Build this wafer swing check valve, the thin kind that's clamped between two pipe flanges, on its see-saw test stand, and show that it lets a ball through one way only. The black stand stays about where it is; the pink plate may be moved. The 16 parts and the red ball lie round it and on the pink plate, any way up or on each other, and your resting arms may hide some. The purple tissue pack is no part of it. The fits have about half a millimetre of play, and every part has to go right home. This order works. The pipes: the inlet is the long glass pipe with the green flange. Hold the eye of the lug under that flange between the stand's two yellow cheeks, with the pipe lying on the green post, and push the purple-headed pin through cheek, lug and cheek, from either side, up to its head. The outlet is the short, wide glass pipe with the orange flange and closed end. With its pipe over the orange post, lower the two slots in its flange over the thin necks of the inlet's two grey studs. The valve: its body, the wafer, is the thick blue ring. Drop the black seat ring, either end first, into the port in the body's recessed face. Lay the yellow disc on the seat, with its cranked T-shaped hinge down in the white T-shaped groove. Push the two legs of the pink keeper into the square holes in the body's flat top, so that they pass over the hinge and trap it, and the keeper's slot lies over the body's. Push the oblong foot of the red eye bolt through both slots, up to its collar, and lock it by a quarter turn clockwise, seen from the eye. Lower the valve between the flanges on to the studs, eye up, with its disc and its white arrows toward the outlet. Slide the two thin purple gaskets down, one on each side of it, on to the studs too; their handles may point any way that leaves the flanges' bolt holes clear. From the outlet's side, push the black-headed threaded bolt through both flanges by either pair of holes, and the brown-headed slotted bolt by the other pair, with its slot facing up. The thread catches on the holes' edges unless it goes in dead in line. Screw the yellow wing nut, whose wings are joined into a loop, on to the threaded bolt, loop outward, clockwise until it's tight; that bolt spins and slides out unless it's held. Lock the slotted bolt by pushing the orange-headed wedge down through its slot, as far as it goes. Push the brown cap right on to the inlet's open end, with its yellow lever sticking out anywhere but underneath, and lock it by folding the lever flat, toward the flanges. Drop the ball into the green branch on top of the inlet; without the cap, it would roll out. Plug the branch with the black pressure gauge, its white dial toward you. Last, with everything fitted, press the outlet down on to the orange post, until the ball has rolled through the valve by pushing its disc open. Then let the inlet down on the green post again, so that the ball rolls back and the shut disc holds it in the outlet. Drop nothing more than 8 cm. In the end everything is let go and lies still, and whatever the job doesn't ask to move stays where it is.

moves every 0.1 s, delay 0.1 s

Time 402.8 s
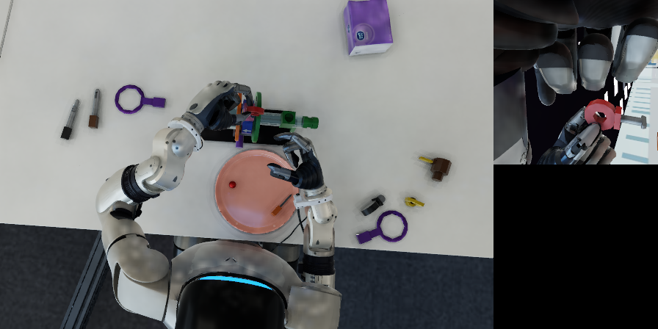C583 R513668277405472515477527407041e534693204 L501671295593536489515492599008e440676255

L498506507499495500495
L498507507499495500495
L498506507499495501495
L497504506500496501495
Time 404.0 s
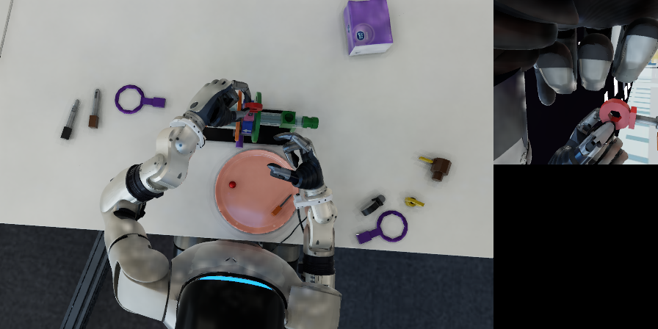C583 R513668277405472515477527407041e534693204 L500674297593536494509495600008e441677254

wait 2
L501501500
L501503501499500501495
L501505501
L500506500
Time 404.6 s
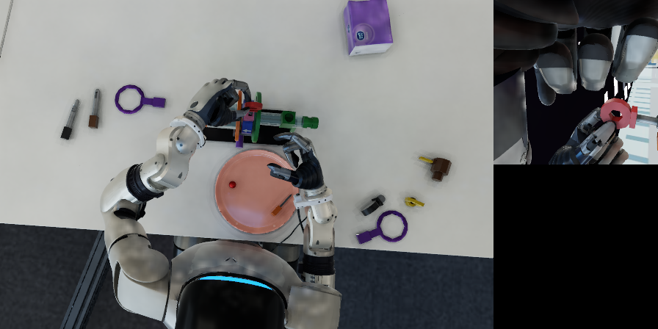C583 R513668277405472515477527407041e534693204 L500675298593536494508495600008e441677254

L500506499
L500506499
L500504500
L500502500
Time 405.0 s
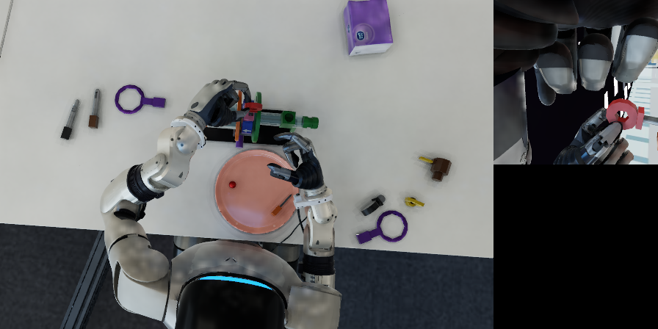C583 R513668277405472515477527407041e534693204 L500676298593537494508496600008e441678254

hold
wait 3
L499505500
L499507500
L499508501
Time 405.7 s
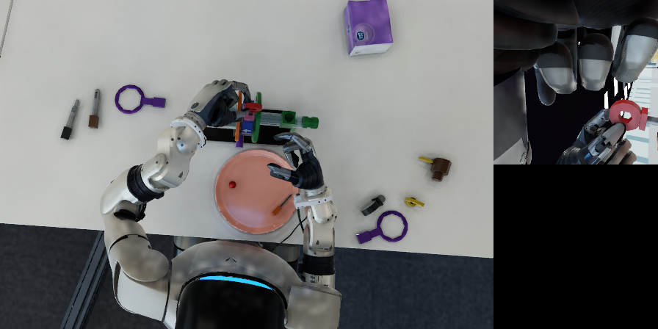C583 R513668277405472515477527407041e534693204 L500678298593537494508496600008e441678253

L500507501
L500508501
L500508500
L500505500
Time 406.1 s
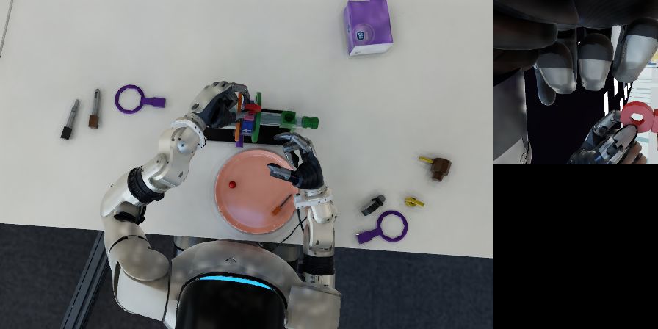C583 R513668277405472515477527407041e534693204 L500680298593537494508496600008e440679252

hold
hold
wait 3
L500500501499506501495
L500500501498513501495
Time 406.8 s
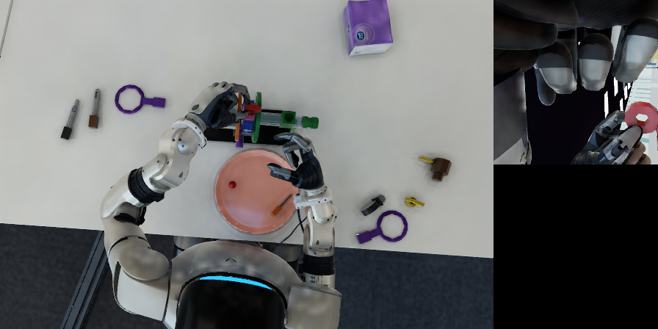C583 R513668277405472515477527407041e534693204 L500681298593537493509496599008e440679252

L500501501497519502495
L499500501497520501495
L500501501497520501495
L500501500497520501495
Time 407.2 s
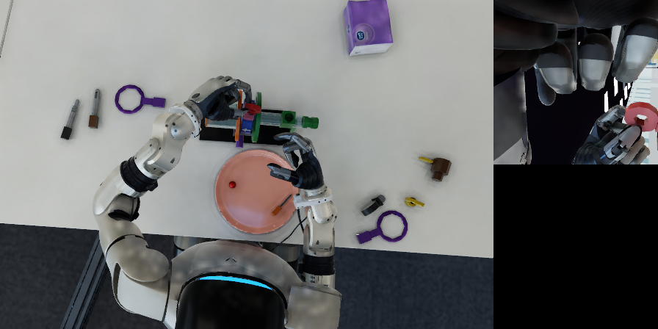C583 R513668277405472515477527407041e534693204 L500681299589538474529498596008e438676254

L500501500497520501495
L500501500497520501495
L500501500496520501495
L501500500496520500495
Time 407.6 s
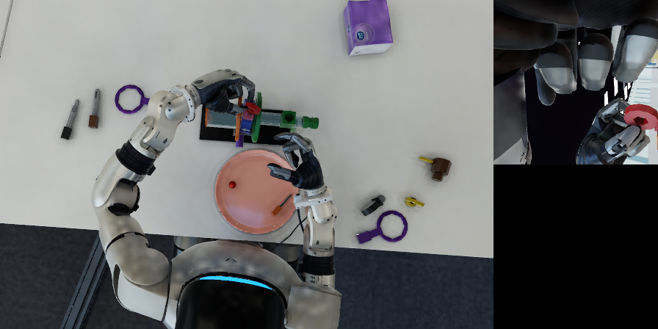C583 R513668277405472515477527407041e534693204 L500681299579539453551501586008e440672258

L501501500496520500495
L501501500497520500495
L500501499497521501495
L500501499497521501495
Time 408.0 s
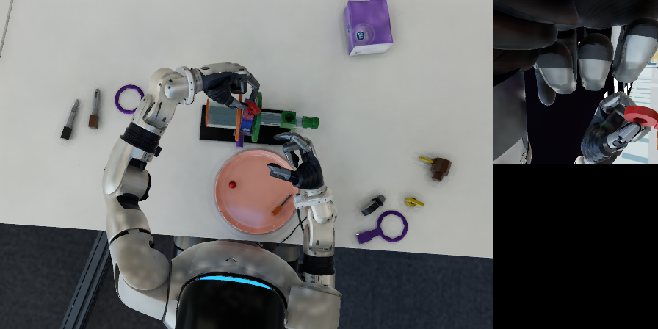C583 R513668277405472515477527407041e534693204 L500681300565538435569504572008e446667263

L499501499498513500495
L498501499499506499495
L499500498
hold
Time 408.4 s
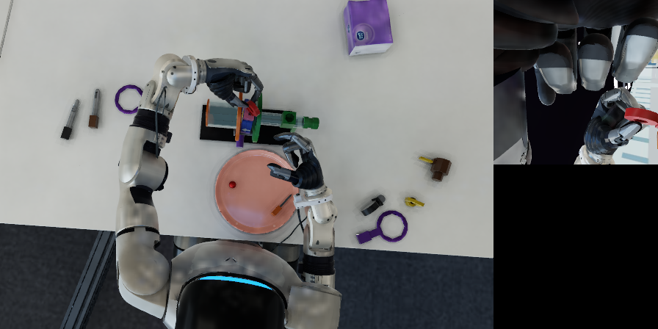C583 R513668277405472515477527407041e534693204 L500681300555538425579505561008e454663267

hold
hold
L499500499499500500514
L500500499499500500514
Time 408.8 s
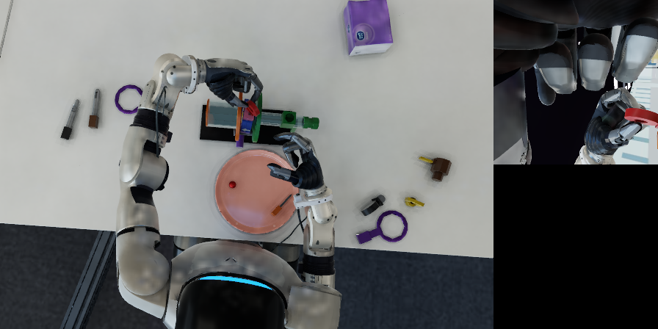C583 R513668277405472515477527407041e534693204 L500681300555537425579505561008e454663267

L500499499499500500509
L501496501
L501496501
L500497501
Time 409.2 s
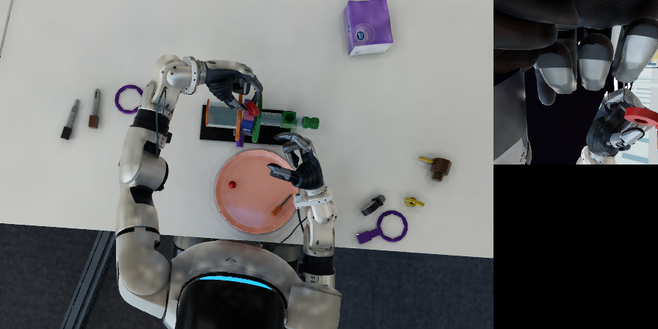C583 R513668277405472515477527407041e534693204 L500682300554536424579507560015e454663267

L500497501
L501498501
L501498501
hold
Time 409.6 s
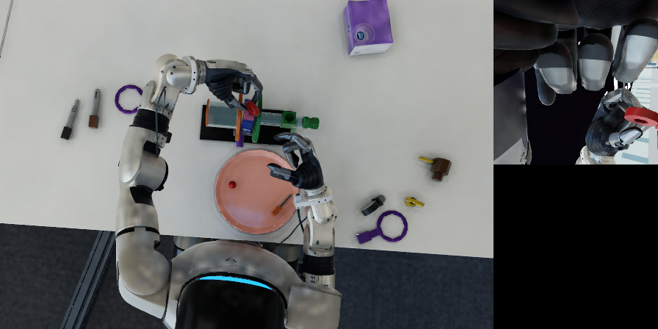C583 R513668277405472515477527407041e534693204 L500681300554536424579507561015e454663267

hold
hold
L496490501503500502500
L491481503506501504500
L493478501511501509500
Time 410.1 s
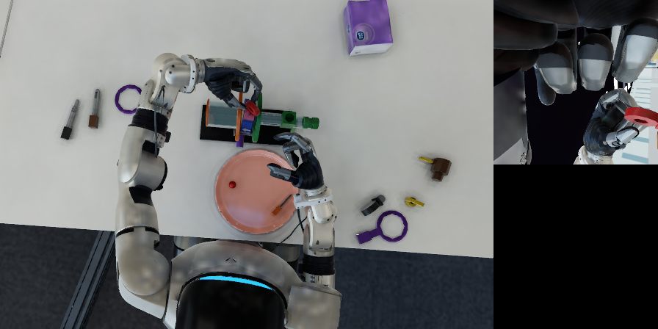C583 R513668277405472515477527407041e534693204 L499679301554539426579506561015e453662267

L499483498514501512500
L502490496517501515500
L505493496518501515500
L504495497519501515500
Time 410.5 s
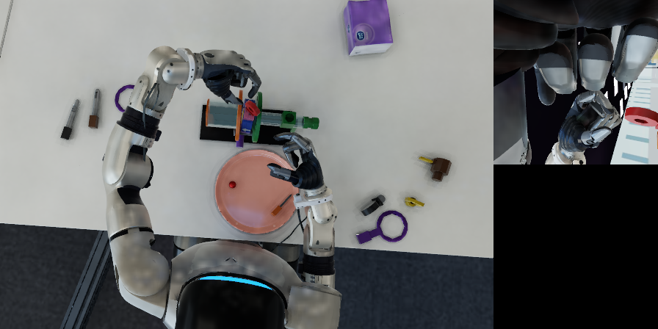C583 R513668277405472515477527407041e534693204 L498673300547557433579505561015e448659267

L503496497519500516500
L503497498519500516500
L503498499518500515500
L502500500518500515500
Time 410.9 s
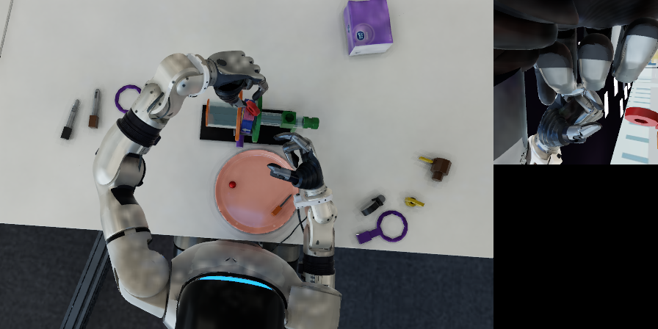C583 R513668277405472515477527407041e534693204 L500670299534578447580506560015e446656267

L501501500519499515500
L501502500520499515500
L501503500520499514500
L501504501519499514505
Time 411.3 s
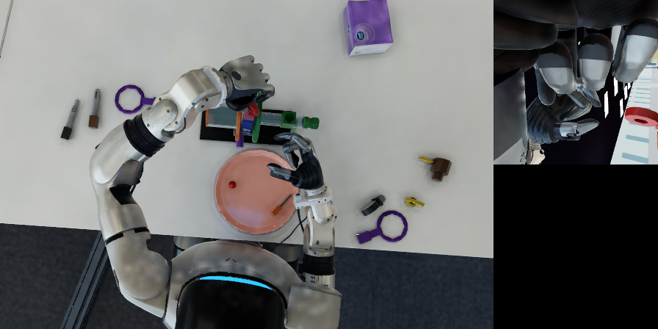C583 R513668277405472515477527407041e534693204 L502670297519592465581506559015e446653268

L500505502519498514505
L500507502519498515500
L501508501519499514500
L501505502514499509500
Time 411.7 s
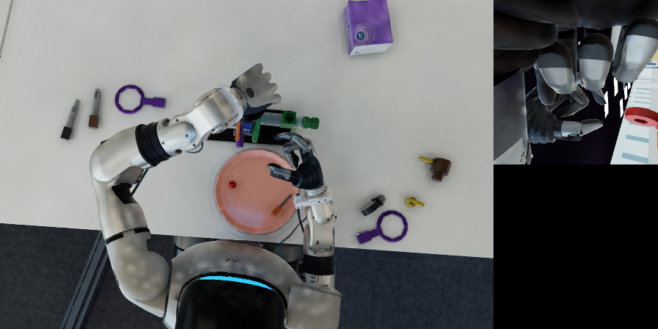C583 R513668277405472515477527407041e534693204 L503672296502599486580507560017e447652268

L500505502511499507500
L500506503510498507500
L500507502512499508500
L500506503511498506500
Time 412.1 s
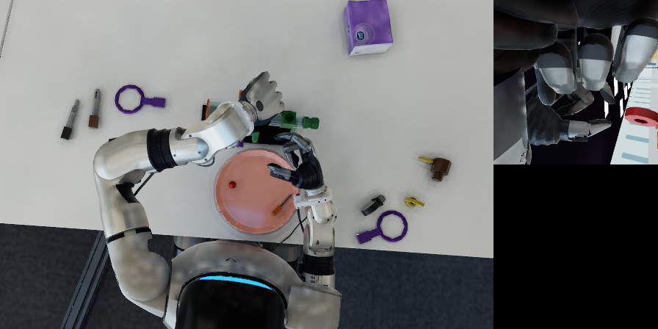C583 R513668277405472515477527407041e534693204 L503675296492600498580507560017e448652269

L499502503507498503500
L499500504504498501500
L499499504
L499498504
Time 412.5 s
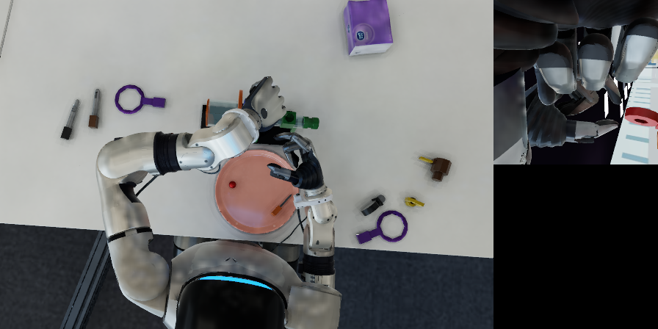C583 R513668277405472515477527407041e534693204 L503676295488599505580507560017e449653269

L499498504
L498498504
L499498503
L499499502
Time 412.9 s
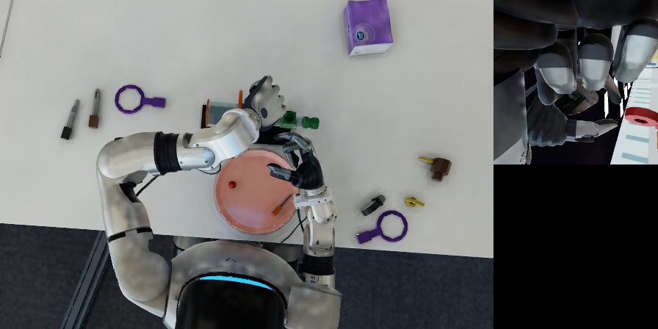C583 R513668277405472515477527407041e534693204 L503676296487599506579506560017e450653269

hold
hold
hold
hold
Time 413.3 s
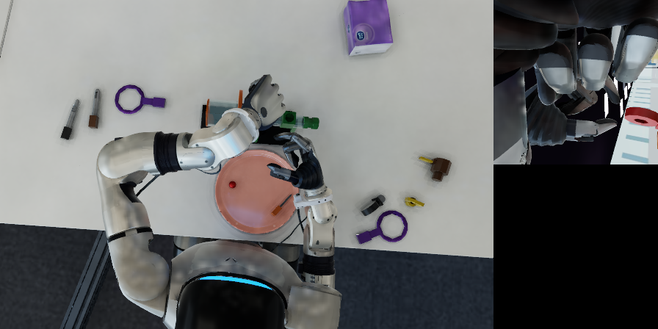C583 R513668277405472515477527407041e534693204 L503676296488599506579506561018e450653269

L500505501
L500509501499499500500
L500510501
L500510501499499501500
L500509501
